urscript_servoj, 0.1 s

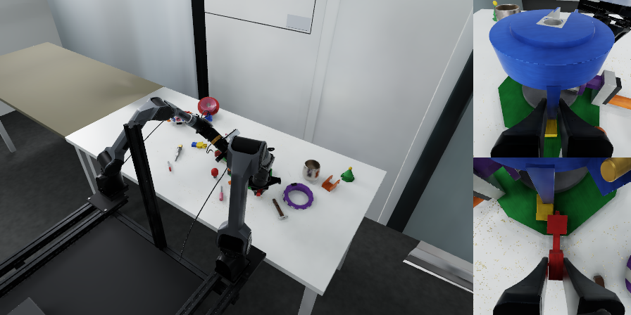R joints 17 107 -53 15 31 -36, 326 -177 32, 17 15 -97, 64 -77 0, 15. L joints -17 137 -89 99 -58 -50, 420 -20 48, 3 -87 -49, -100 -5 1, 12. Camera -458 -636 948, 63 45 -63, 59 -81 1
servoj([0.2895, 1.8614, -0.9187, 0.2553, 0.5328, -0.6253]) # right
rq_move(215) # right
servoj([-0.2892, 2.3916, -1.5453, 1.7227, -1.0128, -0.8801]) # left
rq_move(224) # left

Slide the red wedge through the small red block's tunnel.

servoj([0.3062, 1.8749, -0.9273, 0.2564, 0.5046, -0.6057]) # right
rq_move(255) # right
servoj([-0.2866, 2.3897, -1.5463, 1.7341, -1.0078, -0.8814]) # left
rq_move(255) # left
